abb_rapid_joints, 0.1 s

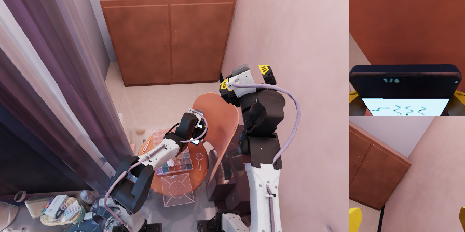R joints -8 62 86 -16 -3 -35, 331 -219 548, 99 -8 15, -15 -81 57, 93. L joints -36 99 69 0 -3 -1, 422 -111 190, 73 -45 -50, -53 -85 -2, 75. Camera -111 17 894, 65 -3 -76, -6 -100 -2
T_ROB_R: MoveAbsJ [-8.3,62.0,85.9,-15.5,-3.4,-34.9], vmax, fine, tool0;
T_ROB_R: g_MoveTo 93.4;
T_ROB_L: MoveAbsJ [-35.6,99.5,68.9,0.2,-3.1,-1.3], vmax, fine, tool0;
T_ROB_L: g_MoveTo 75.0;

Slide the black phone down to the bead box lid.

T_ROB_R: MoveAbsJ [-8.6,63.4,85.5,-16.9,-3.1,-38.0], vmax, fine, tool0;
T_ROB_R: g_MoveTo 93.7;
T_ROB_L: MoveAbsJ [-36.1,100.6,68.0,2.3,-3.2,-2.1], vmax, fine, tool0;
T_ROB_L: g_MoveTo 34.2;
